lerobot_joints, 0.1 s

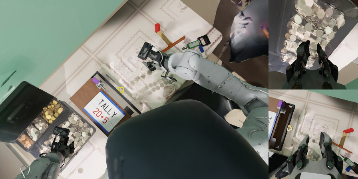R joints -59 -39 49 -114 -39 0 50, 440 -124 191, 50 50 -71, 71 -71 0, 36. L joints 68 2 -9 -117 28 10 -10, 183 375 47, 30 -18 -94, -50 -87 1, 21. Camera 190 20 1054, 15 -5 -99, -32 -95 0
{"right_j1.pos": -59.4, "right_j2.pos": -39.4, "right_j3.pos": 49.1, "right_j4.pos": -113.6, "right_j5.pos": -39.0, "right_j6.pos": -0.4, "right_j7.pos": 49.9, "right_grip.pos": 30, "left_j1.pos": 68.2, "left_j2.pos": 1.8, "left_j3.pos": -9.4, "left_j4.pos": -117.2, "left_j5.pos": 28.0, "left_j6.pos": 9.7, "left_j7.pos": -9.9, "left_grip.pos": 17}

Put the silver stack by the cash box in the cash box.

{"right_j1.pos": -59.4, "right_j2.pos": -39.4, "right_j3.pos": 49.1, "right_j4.pos": -113.6, "right_j5.pos": -39.0, "right_j6.pos": -0.4, "right_j7.pos": 49.9, "right_grip.pos": 30, "left_j1.pos": 68.4, "left_j2.pos": 0.6, "left_j3.pos": -9.2, "left_j4.pos": -116.1, "left_j5.pos": 28.2, "left_j6.pos": 9.9, "left_j7.pos": -9.6, "left_grip.pos": 0}
